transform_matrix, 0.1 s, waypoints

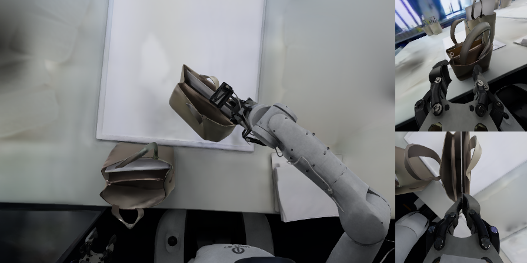R 542 -6 378, 31 33 -89, 77 -64 3, 1. L 144 405 289, 92 -38 -9, -39 -89 -24, 52. Camera 394 149 1598, 6 -4 -100, -1 -100 4
right matrix: 0.561 0.770 0.306 0.542 0.698 -0.638 0.326 -0.006 0.446 0.030 -0.895 0.378; gripper: 0.001
left matrix: -0.014 -0.393 0.920 0.144 -0.254 -0.888 -0.383 0.405 0.967 -0.239 -0.087 0.289; gripper: 0.052

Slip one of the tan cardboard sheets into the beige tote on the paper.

right matrix: 0.543 0.763 0.351 0.539 0.700 -0.642 0.313 -0.002 0.464 0.076 -0.883 0.341; gripper: 0.000
left matrix: -0.018 -0.395 0.918 0.144 -0.257 -0.886 -0.386 0.406 0.966 -0.243 -0.085 0.289
